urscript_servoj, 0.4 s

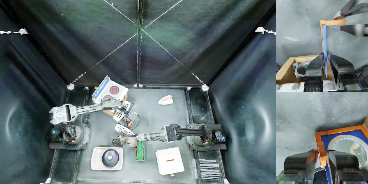R joints 6 52 -49 -34 100 -49, 62 64 92, 58 -17 -80, 52 83 20, 14. L joints 20 5 12 -3 68 53, 129 107 136, -3 -8 -100, -85 53 -2, 6. Camera -219 12 1231, 44 -1 -90, 1 -100 1
servoj([0.1077, 0.9098, -0.8575, -0.5915, 1.7462, -0.8508]) # right
rq_move(202) # right
servoj([0.3520, 0.0956, 0.2035, -0.0533, 1.1955, 0.9172]) # left
rq_move(233) # left

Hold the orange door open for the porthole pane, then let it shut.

rq_move(230) # right
servoj([0.3543, 0.1020, 0.1756, -0.0580, 1.2377, 0.9193]) # left
rq_move(165) # left
